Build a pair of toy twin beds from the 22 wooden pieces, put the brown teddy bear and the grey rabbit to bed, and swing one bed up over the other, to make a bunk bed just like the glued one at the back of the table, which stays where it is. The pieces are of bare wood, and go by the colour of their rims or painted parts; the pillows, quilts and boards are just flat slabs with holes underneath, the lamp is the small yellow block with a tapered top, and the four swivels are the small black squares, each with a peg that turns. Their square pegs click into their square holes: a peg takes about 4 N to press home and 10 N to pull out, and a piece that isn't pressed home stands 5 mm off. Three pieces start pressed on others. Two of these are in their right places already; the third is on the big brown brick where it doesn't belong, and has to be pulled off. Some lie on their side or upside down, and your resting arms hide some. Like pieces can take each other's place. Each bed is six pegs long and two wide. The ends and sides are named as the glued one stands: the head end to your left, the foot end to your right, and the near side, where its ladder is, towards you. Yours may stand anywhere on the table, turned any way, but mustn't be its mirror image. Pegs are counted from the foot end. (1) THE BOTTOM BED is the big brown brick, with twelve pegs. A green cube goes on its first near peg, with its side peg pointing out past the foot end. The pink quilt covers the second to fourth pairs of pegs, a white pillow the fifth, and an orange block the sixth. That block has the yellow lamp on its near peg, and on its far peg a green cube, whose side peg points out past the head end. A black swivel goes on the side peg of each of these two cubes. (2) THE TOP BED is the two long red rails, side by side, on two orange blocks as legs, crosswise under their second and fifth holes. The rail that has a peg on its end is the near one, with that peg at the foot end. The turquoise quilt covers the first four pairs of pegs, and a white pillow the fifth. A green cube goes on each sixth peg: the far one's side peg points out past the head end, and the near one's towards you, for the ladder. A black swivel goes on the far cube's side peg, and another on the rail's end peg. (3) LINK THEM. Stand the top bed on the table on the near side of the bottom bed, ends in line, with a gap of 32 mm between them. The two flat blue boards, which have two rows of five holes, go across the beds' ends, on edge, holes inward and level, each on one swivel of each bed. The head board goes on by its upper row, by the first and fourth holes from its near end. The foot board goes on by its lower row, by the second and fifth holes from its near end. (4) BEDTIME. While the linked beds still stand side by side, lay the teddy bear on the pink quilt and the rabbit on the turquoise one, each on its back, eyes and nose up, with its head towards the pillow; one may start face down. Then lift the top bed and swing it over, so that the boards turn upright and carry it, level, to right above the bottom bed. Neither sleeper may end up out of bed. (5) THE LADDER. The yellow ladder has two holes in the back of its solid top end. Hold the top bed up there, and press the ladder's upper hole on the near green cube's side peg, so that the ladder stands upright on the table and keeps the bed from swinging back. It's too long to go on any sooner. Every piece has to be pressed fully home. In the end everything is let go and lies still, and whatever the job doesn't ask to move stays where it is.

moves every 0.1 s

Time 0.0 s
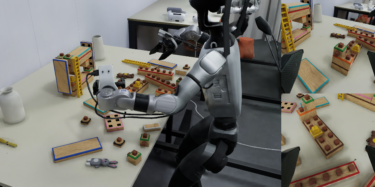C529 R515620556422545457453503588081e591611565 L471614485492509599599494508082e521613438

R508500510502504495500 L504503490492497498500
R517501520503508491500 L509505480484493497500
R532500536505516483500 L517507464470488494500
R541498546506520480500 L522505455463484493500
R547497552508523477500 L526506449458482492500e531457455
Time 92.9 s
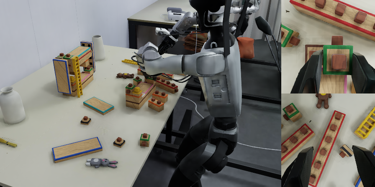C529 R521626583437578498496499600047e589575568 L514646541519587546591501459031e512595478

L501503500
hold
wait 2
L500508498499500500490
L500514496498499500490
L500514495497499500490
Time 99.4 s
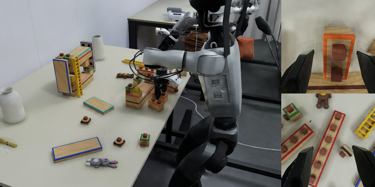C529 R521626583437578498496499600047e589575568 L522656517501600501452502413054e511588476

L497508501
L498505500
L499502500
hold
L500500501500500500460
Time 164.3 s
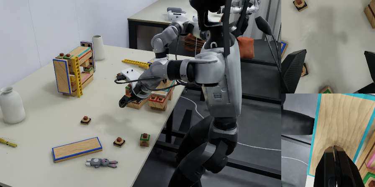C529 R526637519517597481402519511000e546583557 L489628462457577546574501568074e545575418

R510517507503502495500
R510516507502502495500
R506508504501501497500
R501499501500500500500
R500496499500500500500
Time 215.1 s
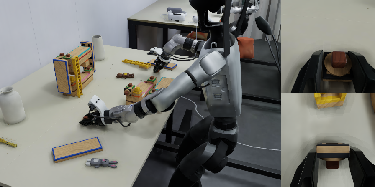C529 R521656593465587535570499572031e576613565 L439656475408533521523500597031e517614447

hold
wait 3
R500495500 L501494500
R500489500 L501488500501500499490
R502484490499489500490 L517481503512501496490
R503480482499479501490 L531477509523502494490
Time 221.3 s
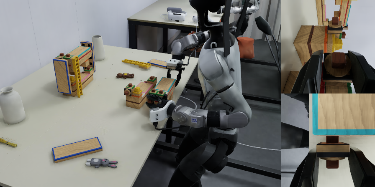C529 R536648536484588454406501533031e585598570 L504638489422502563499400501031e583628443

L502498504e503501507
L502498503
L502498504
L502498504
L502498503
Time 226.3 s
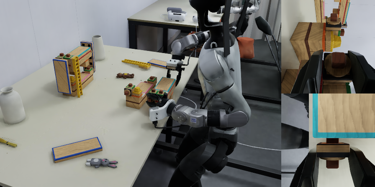C529 R535648536484588455406500533031e584598570 L504637490423500564499400499031e583629446

R497497486496497501490 L508498514501503501490
R498496486495496502490 L511497517501507501490
R499496488496496502490 L510497516501508501490
R499496488496496502490 L510498514501508500490
R499496489496496502490 L510499514501507500490
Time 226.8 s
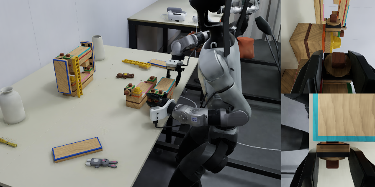C529 R535648535484588454406500533031e584599570 L504637491422500563499400499031e584629447

R499496489496496502490 L510499514501507500490
R499498495499498501490 L505499507500503500490
R499500501501500500490 L502500501500500500490
L502500502
L501499502
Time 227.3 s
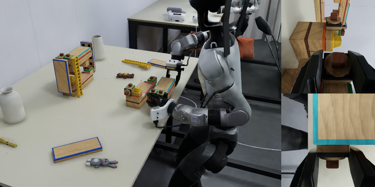C529 R535648535484588455406500533031e583599570 L504637491422500563499400499031e584629447

L501499502
L501499502
L502499502
L502499502
L501499502
L501499502
L501499502
L501500502
L501500502
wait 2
R500500500500501500490 L499499502500501500490
R500500500500502500490 L497499502500502501490
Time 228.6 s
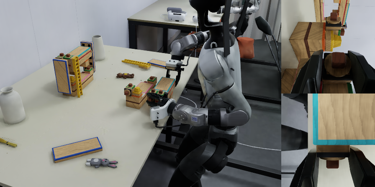C529 R535648535484588455406500533031e583599570 L504637491422500563500400500031e584629447

R501500501500503500490 L497499503500503501490
R501499500499503500490 L496499504500503501490
R501499500499503500490 L496499504501503500490
R501499501500504500490 L495499505501504500490
L497499503501503500490
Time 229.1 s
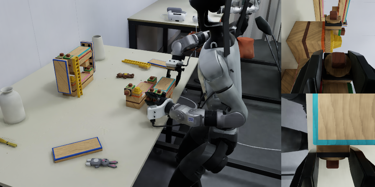C529 R535648535482588456407500538031e584599570 L503637493425500566501400500031e581630446

L499498502
L500498501
hold
L500499500
R501500500 L500501500500500499490
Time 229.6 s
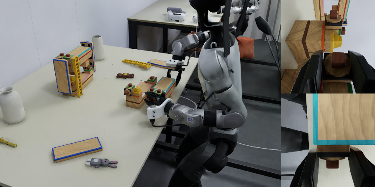C529 R535648535482588456408500538031e584599570 L503637493426500567501400500031e580631446

hold
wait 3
R499500500 L499499500500500501490
R498499501 L499497501
R498500501 L499497501
R497500501 L499497501
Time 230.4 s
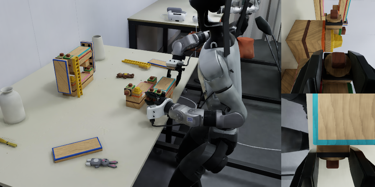C529 R535648535482588456408500538031e584599570 L503637493426500567500400500031e580631446

R498500501 L499497500
R498500500 L499497500
L500499500
R499500500 L500500500
hold
hold
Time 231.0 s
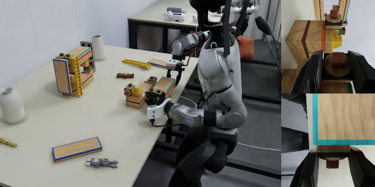C529 R535648535482588456408501538031e584599570 L503637493426500567500400500031e580631446

hold
hold
R500500501500500500514 L500500500500500500514
R500500501500500500511 L500500500499500500512
R500501501500500500508 L500500500499500500509
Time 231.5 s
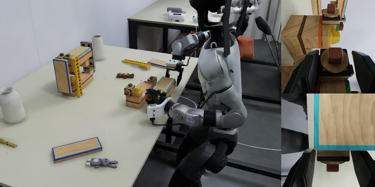C529 R535648534482587455407500537040e584599570 L504636495428498569502400499042e580631446

R501501503 L496503495498497499500
R501501503 L496503495498497499500
R501501503 L497503495
R501501503 L498502497
R501501502 L499501498
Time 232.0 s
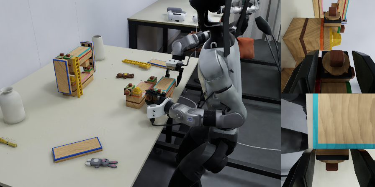C529 R535648535482587455407500538040e584598570 L503637494427499568501400500042e581630446

R501494502 L506501493
R502486503 L513501487
R501479514505495501500 L517500483
R500476525509489503500 L517498483
R496485549520477508500 L510497489
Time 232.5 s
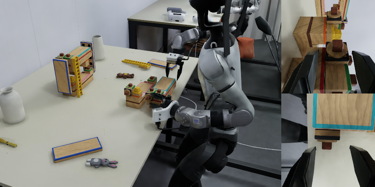C529 R535641542483591461405495531040e586592571 L508638489426500567501400501042e585627443

R493496569530468511500 L504497494
R492505582537462513500 L501497498
R494508586539461512500 L501498498
R496508587540461511540
R496507587540461511540
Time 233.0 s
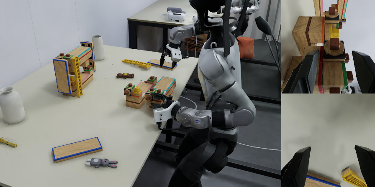C529 R531642575472596502409474469063e588588571 L509637488426499568501400500042e586626443

R497506581538464509526 Le501501505
R498506575535467508507 Le501502506
R499505569532470507500
R501505568531472506500
R502503558527478505500
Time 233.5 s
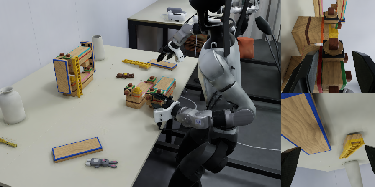C529 R528645604450582527439489422079e586590571 L509636488426499568501400500042e586626444

R502503548523483504500
R501500528514490502500
R502499515507496500500
R502498506
R501499503
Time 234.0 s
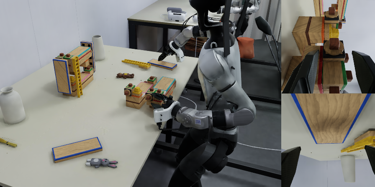C529 R528646613444576532449499414079e585593571 L509637488426499568501400500042e586626444

R501499503
R501499502
R501499502
hold
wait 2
R499506502 L496498498493505504500
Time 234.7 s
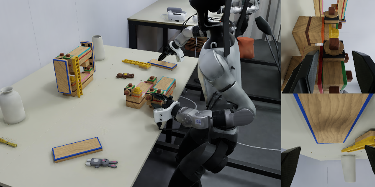C529 R528646613444576533449499414079e584594571 L509637488427499568502400501042e585626443

R497512502 L492495495486509507500
R495519504 L486492492474514514500
R494523505 L482489491467517518500
R496519506 L478489491461515523500
R500514506 L475488491460512526500
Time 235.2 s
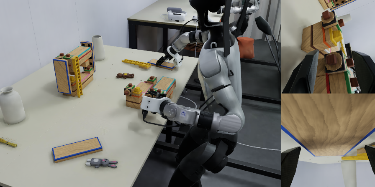C529 R526654615443576533449499414079e580599570 L503633486443517580530414541042e570625430

R501508504 L472485491460507530500
R499505501 L469481492460504532500
R499502500 L469472499462502535500
R499502499 L470465506464502536500
R499502499500499500460 L485467526473509528540
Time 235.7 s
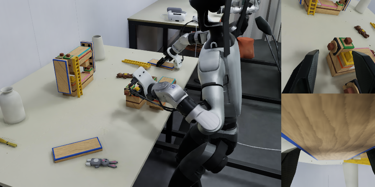C529 R526656616444576533449500414073e578600570 L491622488438532571566473570049e550620424

R498501499500499500460e497495501 L501474544480516518540
R499501499500499500460e497494501 L522491556488525501527
R500502498499500500460 L536505560492531489507
R503501500500501500460 L547516557493535480500
R502501500500501500460 L551519554493537478500
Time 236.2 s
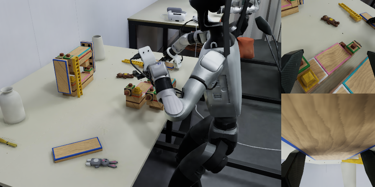C529 R525656615443575533450500413063e578599570 L505618514474542587591481536081e525614434

L557520550492540477500
L558521547490540478500
R501495499 L547519536491533483500
R501488499 L532518526491523489500
R500473487493495503490 L511510513495511495500
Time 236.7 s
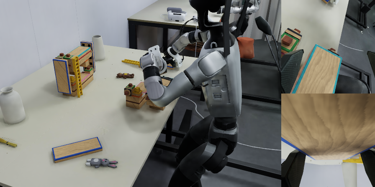C529 R527654614444577532450499414063e580596571 L529626532533550580590457490081e515613454

R498459477487492506490 L500502506498503499500
R497454455474487512490 L493498501
R496457436464484516490 L493494502
R496463426457484520490 L494494502
R497465426455487521490 L494494502
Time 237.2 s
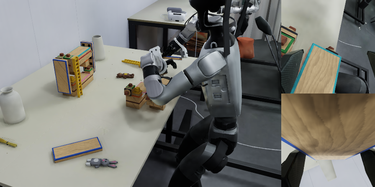C529 R530637594430571488468454417063e588586570 L530627532535552578589456489081e515613456

R496475425452491522490 L494494502
R496481426452495522490 L496495502
R497492427452501522490 L498496501
R497499430453506522490 L499498500
R495511435457510520490
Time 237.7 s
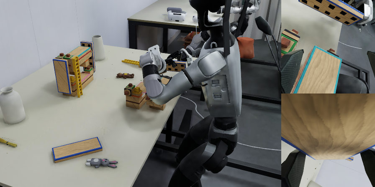C529 R531636562416524451490405471063e592589570 L528626533534551579590457489081e515613456

R494518441462511517490
R494514460477509511490
R495507475488506506490
R496501489496503503490
R498500494
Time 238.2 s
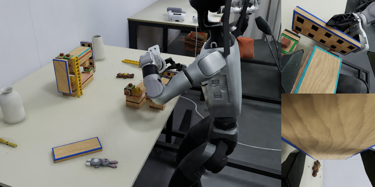C529 R530641548410500456500400499063e594602568 L528626532534551579590457490081e515613456

R499499498
R500499498
R500499498
R500499498
R500499498
hold
